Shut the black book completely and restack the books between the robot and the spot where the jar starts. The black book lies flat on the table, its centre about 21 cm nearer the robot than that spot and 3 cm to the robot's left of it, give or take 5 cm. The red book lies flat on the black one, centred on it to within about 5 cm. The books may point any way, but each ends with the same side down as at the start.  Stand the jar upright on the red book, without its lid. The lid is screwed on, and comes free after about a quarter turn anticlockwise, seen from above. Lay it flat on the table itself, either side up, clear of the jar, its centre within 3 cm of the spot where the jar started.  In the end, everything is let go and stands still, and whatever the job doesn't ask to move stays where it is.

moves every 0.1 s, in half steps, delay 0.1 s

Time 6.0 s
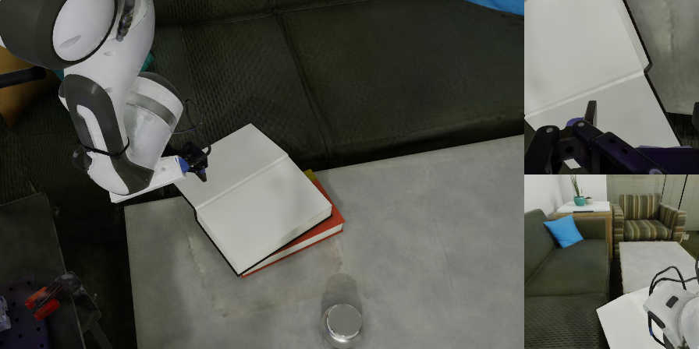C555 R463741400536593505408536485089e445578352

R501580538508474480500
R493576555509478473500
R489568568512480470500
R484558577513484467500
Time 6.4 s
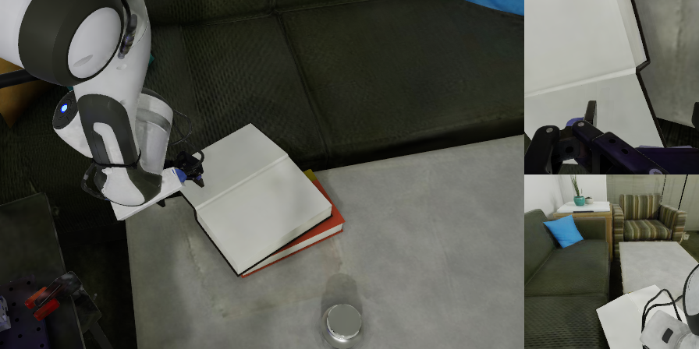C555 R461752403543589512414545474089e442588356

R485540565513490476500
R487532560513492480500
R495524554512492483500
R500520549512494483500
